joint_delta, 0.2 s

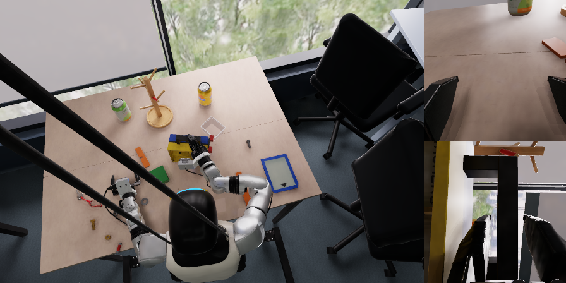R joints -67 -36 71 -17 -24 56 -4, 388 14 163, 91 42 -1, 1 1 100, 30. L joints -6 17 22 5 -9 5 -4, 329 312 22, 95 26 -15, 25 -96 -10, 82. Camera -87 -39 1041, 46 -3 -89, -11 -99 -2

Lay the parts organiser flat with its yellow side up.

R502500494505505490499499
